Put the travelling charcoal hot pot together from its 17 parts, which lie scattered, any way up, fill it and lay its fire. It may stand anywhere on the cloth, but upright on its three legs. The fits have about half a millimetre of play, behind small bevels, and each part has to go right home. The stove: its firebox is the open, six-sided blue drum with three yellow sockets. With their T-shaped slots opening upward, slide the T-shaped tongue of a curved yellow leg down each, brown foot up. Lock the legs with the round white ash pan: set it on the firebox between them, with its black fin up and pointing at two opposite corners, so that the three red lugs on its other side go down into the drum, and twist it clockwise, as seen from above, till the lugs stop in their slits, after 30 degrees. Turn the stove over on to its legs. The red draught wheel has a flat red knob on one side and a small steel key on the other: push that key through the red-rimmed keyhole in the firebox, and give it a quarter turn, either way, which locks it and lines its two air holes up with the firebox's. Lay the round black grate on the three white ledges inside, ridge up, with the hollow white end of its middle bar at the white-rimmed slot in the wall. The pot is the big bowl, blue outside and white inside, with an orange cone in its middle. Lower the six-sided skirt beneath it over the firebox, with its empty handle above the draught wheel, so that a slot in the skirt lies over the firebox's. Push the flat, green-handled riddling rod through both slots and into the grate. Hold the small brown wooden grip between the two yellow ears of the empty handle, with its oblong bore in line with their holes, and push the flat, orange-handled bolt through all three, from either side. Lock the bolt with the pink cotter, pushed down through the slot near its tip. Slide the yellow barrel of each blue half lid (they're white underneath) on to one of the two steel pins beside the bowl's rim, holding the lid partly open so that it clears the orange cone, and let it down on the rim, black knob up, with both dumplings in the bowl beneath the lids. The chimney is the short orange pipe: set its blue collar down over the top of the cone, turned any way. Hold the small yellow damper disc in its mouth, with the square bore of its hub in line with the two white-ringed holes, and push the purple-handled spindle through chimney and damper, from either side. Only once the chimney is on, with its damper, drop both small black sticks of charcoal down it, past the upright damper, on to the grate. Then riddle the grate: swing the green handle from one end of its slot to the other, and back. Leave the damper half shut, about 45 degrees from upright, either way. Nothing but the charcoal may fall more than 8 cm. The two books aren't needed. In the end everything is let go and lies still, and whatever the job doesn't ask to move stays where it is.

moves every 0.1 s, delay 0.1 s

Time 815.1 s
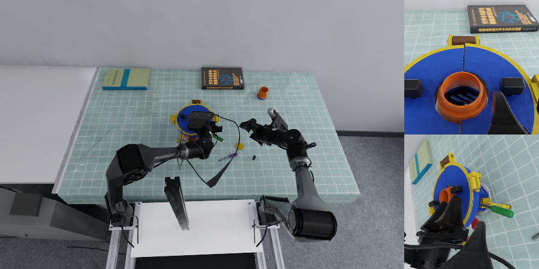C559 R547683369450564558566572477071 L506695389506547588600501493034

R512491537491518516500
R512492538491519516500
R513493538491518517500
R514495538491518517500
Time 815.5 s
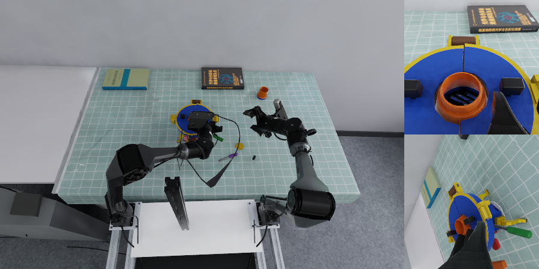C559 R550681381451563561548578459071 L506695389506547588600500493034

R514497537492518517500
R515498537492518517500
R516499537492518517500
R516500537492518517500
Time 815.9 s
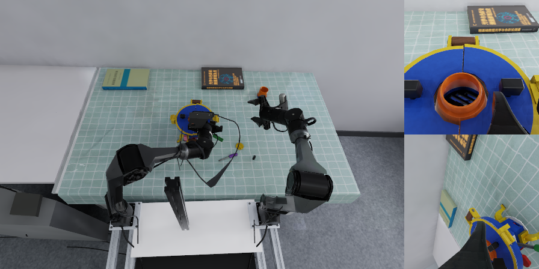C559 R554681394452560564525579445071 L506695389506547588600500493034

R517501537492518517500
R517502536492518517500
R518504536492518517500
R518505535492518517500
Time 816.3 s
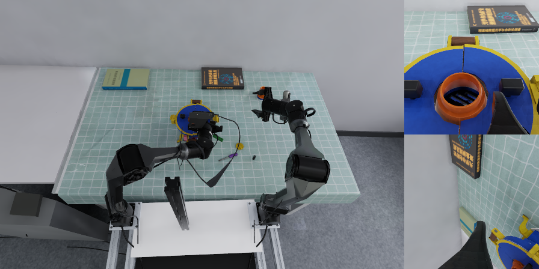C559 R559682406455558568501576435071 L506695389506547588600500493034

R519507535493518517500
R520508534493518518500
R520510533493518518500
R520511533493518518500
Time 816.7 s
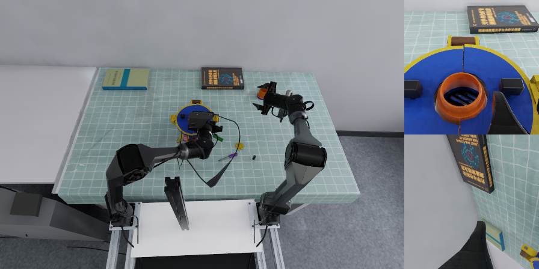C559 R565686418458556571475568431071 L506695389506547588600500493034

R521512532493517518500
R521513532494517518500
R522514530494518518500
R522515530494518518500
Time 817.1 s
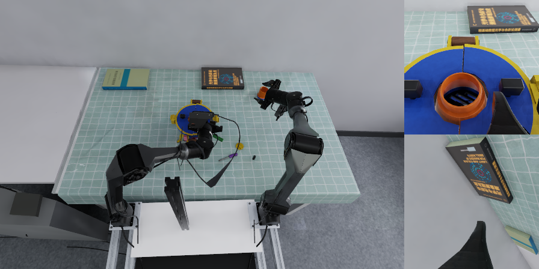C559 R571691429461555574452556433071 L506695389506547588600500493034

R523516529494518518500
R523517528494517519500
R523519527494517519500
R523520526494517519500
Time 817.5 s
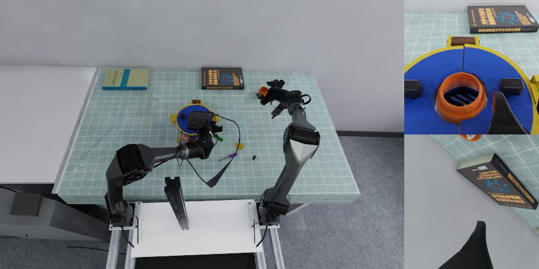C559 R577698438465553577431541440071 L506695389506547588600500493034

R523521524495518519500
R523521523495518519500
R522521521495517518500
R520518518496515516500
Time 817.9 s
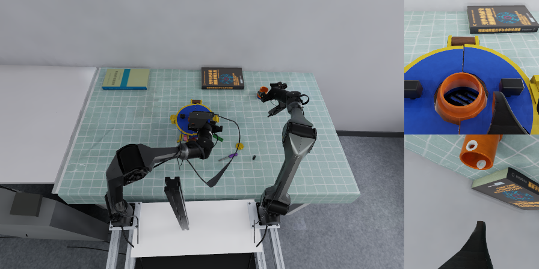C559 R584706447470552580415524452071 L506695389506547588600500493034

R517515514497513514500
R515511511498511512500
R513508509498509510500
R511506507499507508500
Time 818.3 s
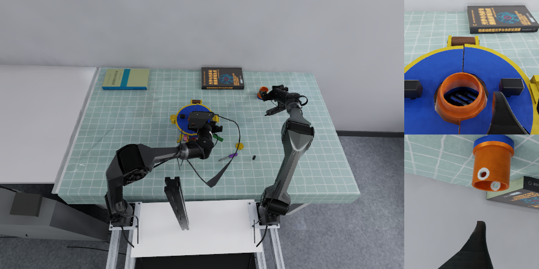C559 R588713451474552581408511463071 L506695389506547588600500493034

R510505506499506507500
R509504504499506506500
R507502503499505506500
R507502503499505506500
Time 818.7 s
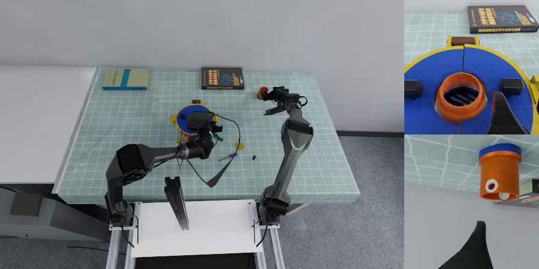C559 R591716453475552582405505468071 L506695389506547588600500493034

R507502503500505506500
R508502503500505505500
R506500502500504504500
R505498501500503503500
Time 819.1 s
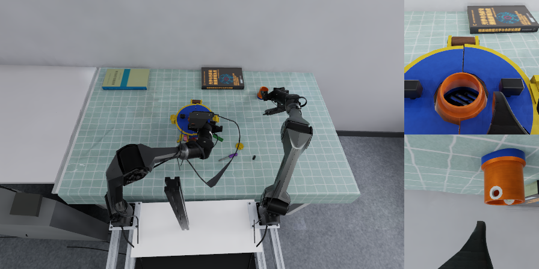C559 R592718454476552582404502471071 L506695389506547588600500493034

R504496500500502503500
R504496500
R503497500
R503498499
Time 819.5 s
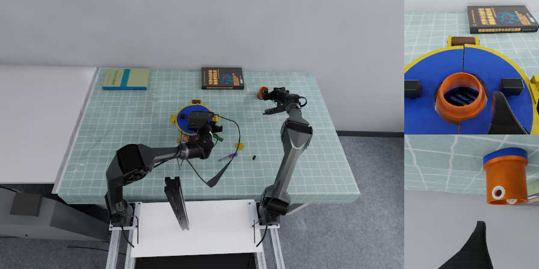C559 R592717455477551583404501473071 L506695389506547588600500493034

R503498499
R503498499
R503498499
R503498499
R503498499
R502498499
R501498499
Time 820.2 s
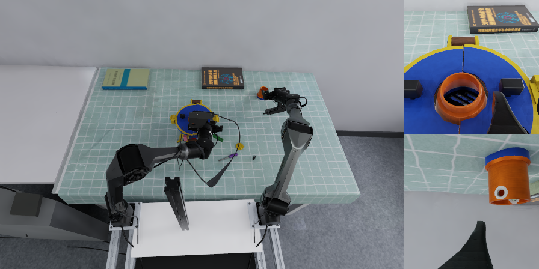C559 R593717455477551583403500474071 L506695389506547588600500493034

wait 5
R499501501500499500500
R498503502500498500500
R498508505501497500500
R497515507501495500500
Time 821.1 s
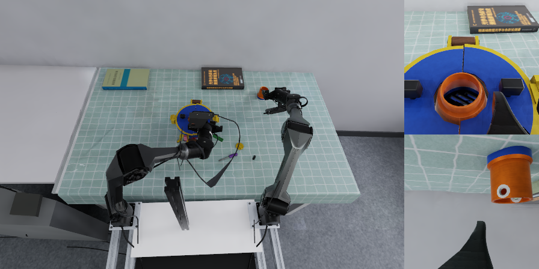C559 R593717455477551583403500474071 L506695389506547588600500493034

R494521509501494500500
R491521511501494500500
R492514508500495500500
R491510509500496501500
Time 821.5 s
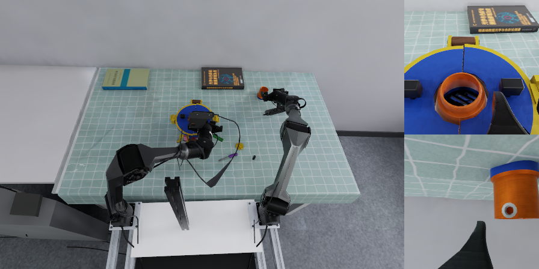C559 R593723458475550583405501470071 L506695389506547588600500493034

R491508510500497501500
R492508508
R491509507
R490508507
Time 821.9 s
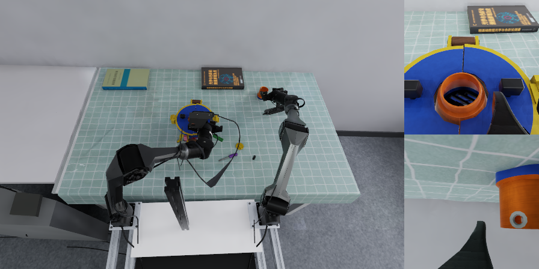C559 R593725461474550583405501470071 L506695389506547588600500493034

R490507508
R490506505
R491506505
R491507505
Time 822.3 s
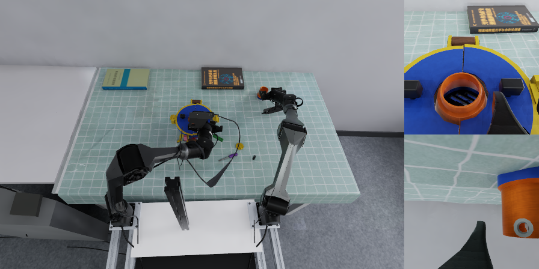C559 R593727463474550583405501469071 L506695389506547588600500493034

R491506504
R490506503
R491504502
R492503501
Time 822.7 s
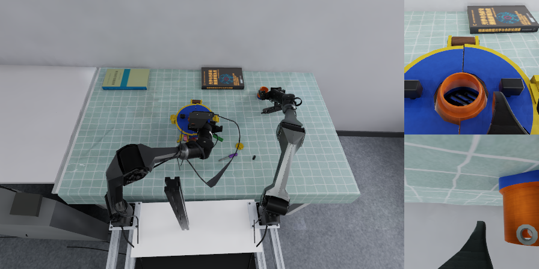C559 R592728465474550583405501469071 L506695389506547588600500493034

R493503500
R493503499
R493503499
R493503499
R493503499
R493503499
R493503499
R493503499
R493503500
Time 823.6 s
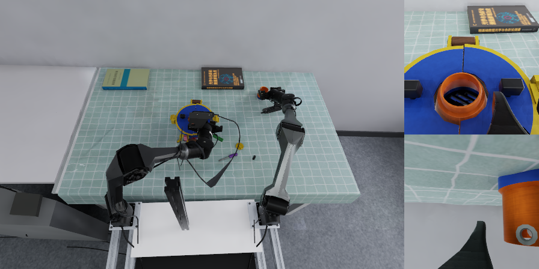C559 R592728465473550583405501469071 L506695389506547588600500493034

R495503500
R497502500
hold
hold
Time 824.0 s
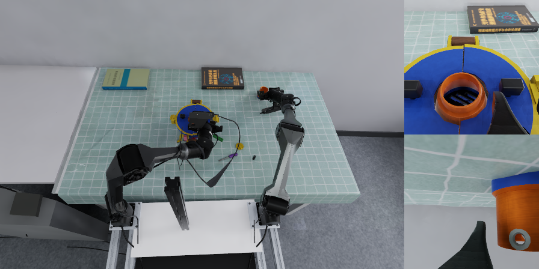C559 R590728465472550582405500468071 L506695389506547588600500493034

hold
R500500500501500500460
R500500500501500500460
R500500500500500500460
R500501500500501500460
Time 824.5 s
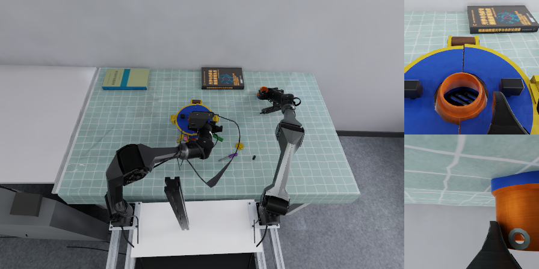C559 R590728465472550582405500467049 L506695389506547588600500493034

R500500500500501500460
R500501500500500500460
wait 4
R501498499
R501495499
R503488497
R505481494
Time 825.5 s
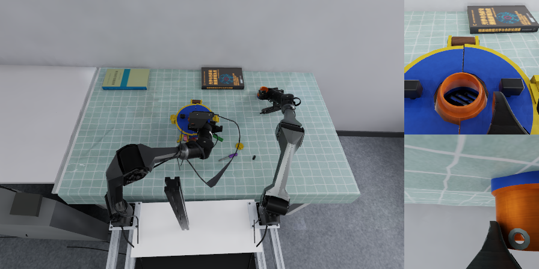C559 R590728465472550582405500467049 L506695389506547588600500493034

R505474493500501500490
R505468494
R506471496
R506476496
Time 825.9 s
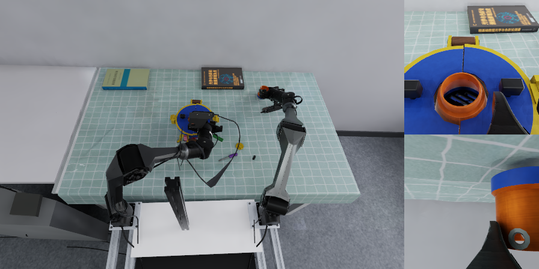C559 R590724463471551581406499467049 L506695389506547588600500493034

R506484497
R506489498
R505490499
R505490499
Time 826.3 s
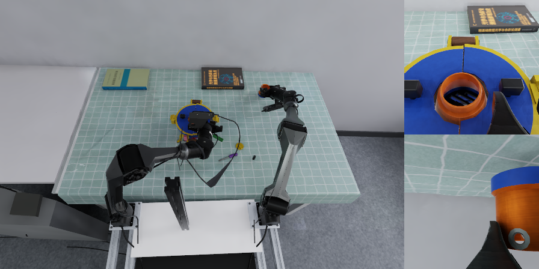C559 R590721462471551581406499467049 L506695389506547588600500493034

R505490499
R505490500
R505489500
R505489500
R505489500
R505489500
R505489500
R504490500
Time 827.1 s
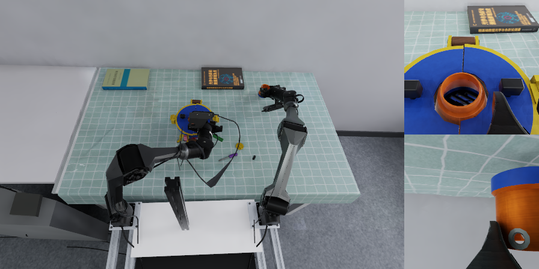C559 R590721462471551581406499467049 L506695389506547588600500493034

R503493500
R502497500
hold
hold
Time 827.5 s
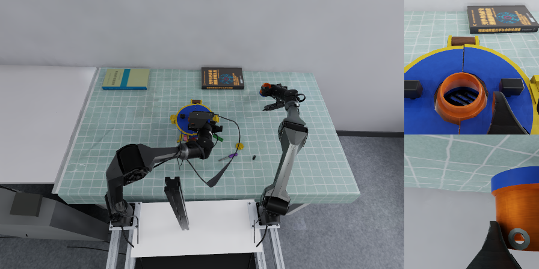C559 R591719462472550582405500468049 L506695389506547588600500493034

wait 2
R492497500500498500490 L496497497498500499500
R484495499500497500490 L492493495497500497500
R472489497500494500490 L486487490495502495500
R461484495500492500490 L482485486493503493500
R460485495500491500490 L483487486492504493500
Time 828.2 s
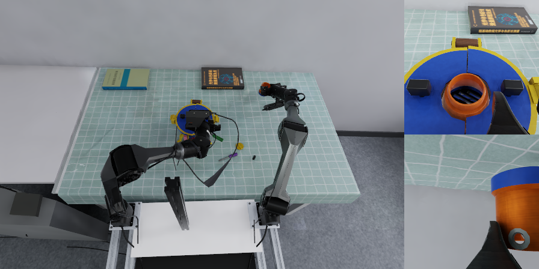C559 R588716462470550581406500465049 L503690387508549587600496493034

R458486493500491500490 L483487484492505492500
R458486492500491501490 L481487481493505491500
R457486490500490501490 L480485479493506490500
R468489493500492500490 L487490485495505492500
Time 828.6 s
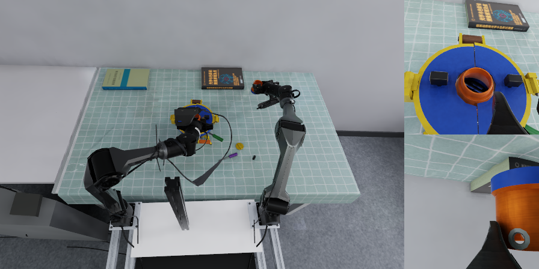C559 R575711460462549578410500456049 L496684382516554582598485491034

R467489491500492500490 L489491484495506492500
R465488489500492500490 L487490481495506491500
R460486487500491500490 L484487477495507489500
R468489491500493500490 L489491484497505492500
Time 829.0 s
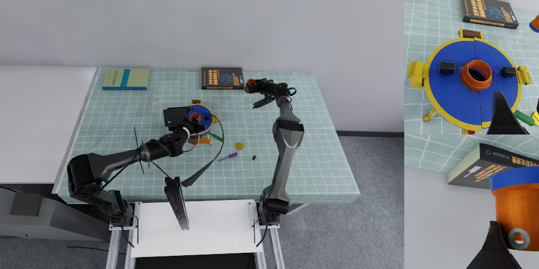C559 R565706457455549575414499449049 L491678375526556579596474487034

R467489489500492500490 L491492486498505493500
R466489486499492500490 L491493485498505493500
R461487483499490500490 L490491482498506491500
R469490487499492500490 L494494487498504493500
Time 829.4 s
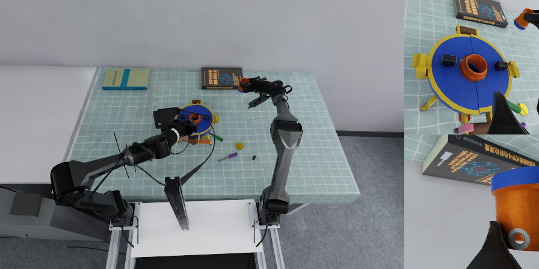C559 R555701454449549571419500442049 L486674370534555576592465484034

R468490486500492500490 L497497491499504495500
R467490483500492500490 L498499494499503496500
R463488480500491500490 L498499494499503497500
R470491485500493500490 L499500495500503497500
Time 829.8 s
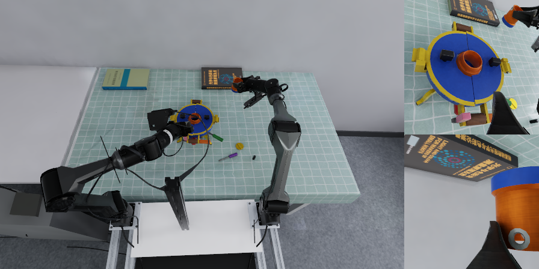C559 R545697449443549566424500435049 L484671367540554574589459482034

R469490483500492500490 L501501497
R468490481499491500490 L502503499
R465488477499490500490 L503503500
R472491482499492500490 L502503500
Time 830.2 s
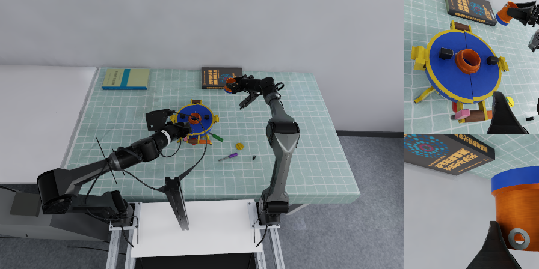C559 R535693444437548561430500428049 L484671366541553574588457481034

R472491480499492500490 L502502501
R470491477499492500490 L502502501
R466490473499491499490 L502502501
R473492480500493500490 L503502500
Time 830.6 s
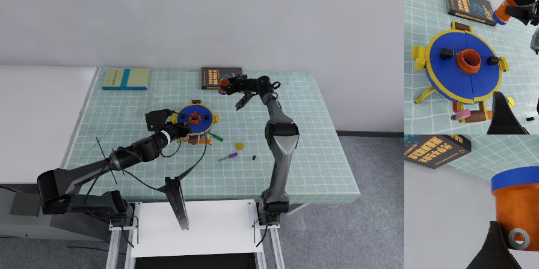C559 R526689437432549555437500422049 L483671366541553574588457481034

R474492478500492500490 L503502500
R473492475499492500490 L503502500
R469490471499490500490 L502502500
R475492478500492500490 L502502500
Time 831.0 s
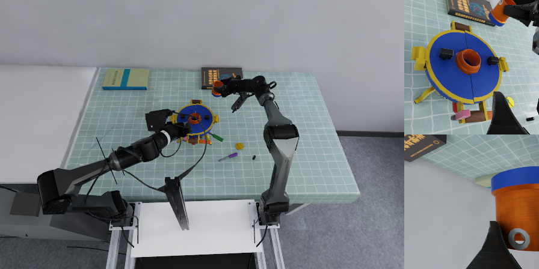C559 R518685430428549549444500417049 L484671366542553574588457481034

R475492476500492500490 L502502500
R475493473499492499490 L502502500
R472491468499490499490 L502502500
R477493475499492500490 L502502500
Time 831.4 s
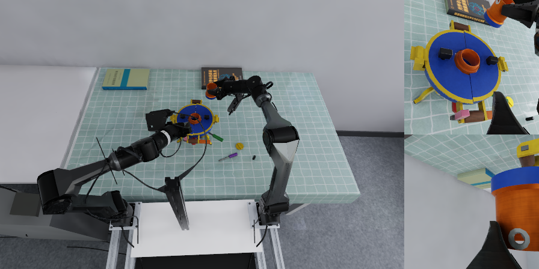C559 R510681422424549542452501412049 L484671366542553574588457481034

R478495473499492500490 L502502500
R477496470499491500490 L501502500
R474496465499490499490 L501502500
R472500461499488499490
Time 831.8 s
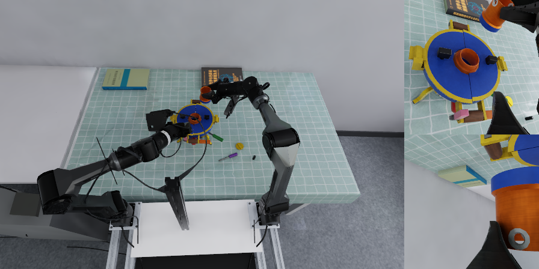C559 R503678413420549535460500408049 L484671365542553573588457480034

R474505463500489500490
R478508467500490500490
R484507477500493500490
R487507483500495501490
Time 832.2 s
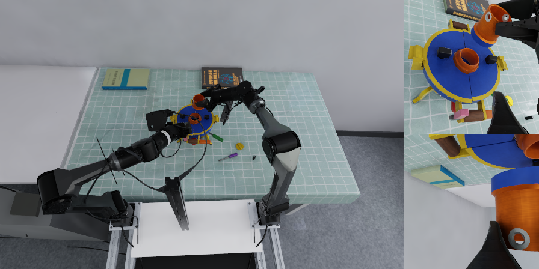C559 R496679402418551525471500404049 L484671365543553573588457480034

R490509487500496501490
R490510488500496501490
R491509490500497501490
R493506493
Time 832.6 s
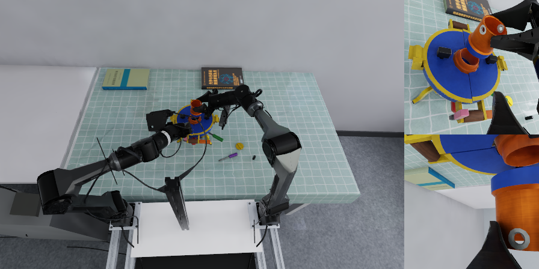C559 R494682397417551521476499403049 L484671365543553573588456480034

R494505496
R495507499
R496508500
R496507501
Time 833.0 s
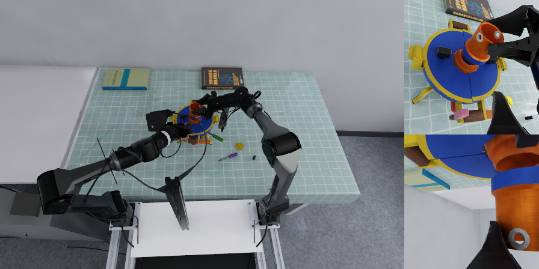C559 R493684395416551519478499403049 L484671366543553573588456480034

R496507502
R496507502
R496506502
R496506502
